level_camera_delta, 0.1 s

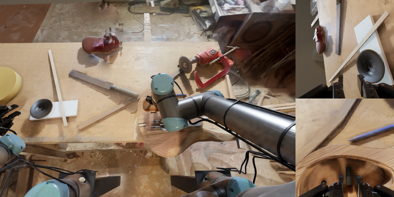R 70 717 314, 6 98 16, 95 0 -30, 24. L -555 591 235, 17 57 80, -12 82 -56, 30. Camera 757, 1 90 45, 100 -1 0

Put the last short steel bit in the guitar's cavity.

R502457505500500500499 L500500500500500500499
